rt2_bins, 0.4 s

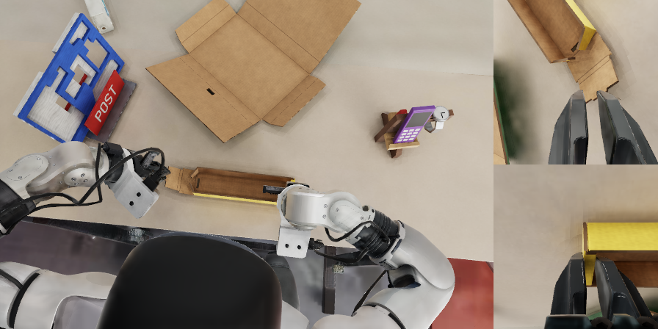R 235 -79 29, 34 3 -94, -8 100 0, 9. L 220 162 61, 22 -50 -84, -69 53 -49, 10. Camera 83 -21 684, 29 6 -96, 19 -98 0

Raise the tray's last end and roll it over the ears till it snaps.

0 128 128 128 128 128 128 255 127 138 128 131 98 92 224
